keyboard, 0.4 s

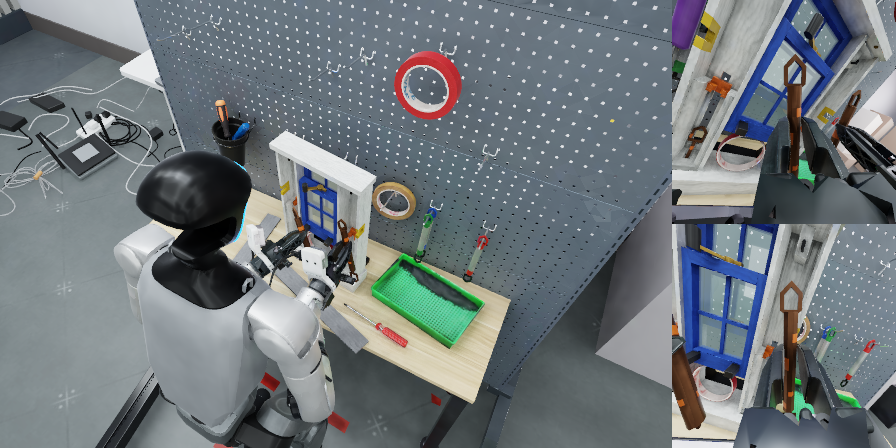R 22 790 592, 47 -15 87, 81 -30 -50, 14. L -79 814 641, 74 -20 64, 45 -55 -70, 14. Camera 1014, 0 77 64, 100 0 0

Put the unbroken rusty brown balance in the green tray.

R> d20 f40 s17 k11 q3 l8 x14 L> d7 f2 s5 k1 e1 x14
